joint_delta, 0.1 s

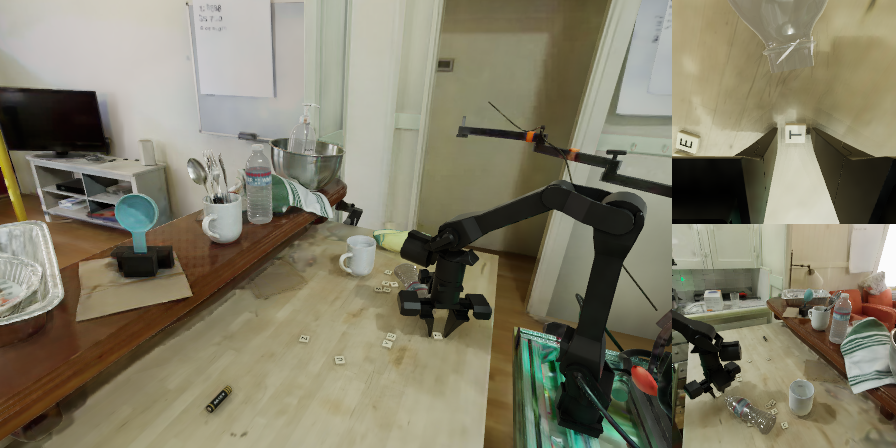R joints -17 94 57 -51 0 51, 262 -81 13, 1 -1 -100, -93 -38 -1, 31. Camera 226 614 536, 35 -85 -39, -92 -40 4

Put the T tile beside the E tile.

R500504502498500500481
